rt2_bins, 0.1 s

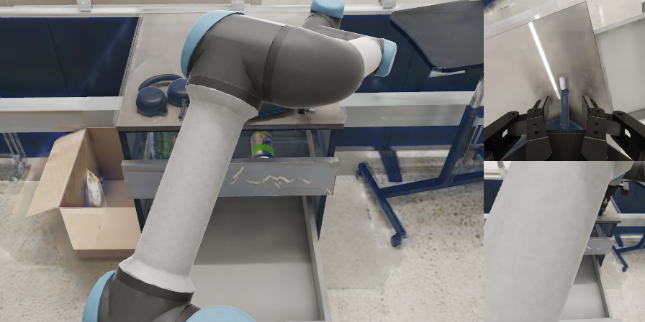R 771 -224 26, 4 10 -99, -95 32 -1, 42. Camera -283 -12 829, 72 -3 -69, -4 -100 0

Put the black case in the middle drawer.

0 128 128 128 128 128 128 131
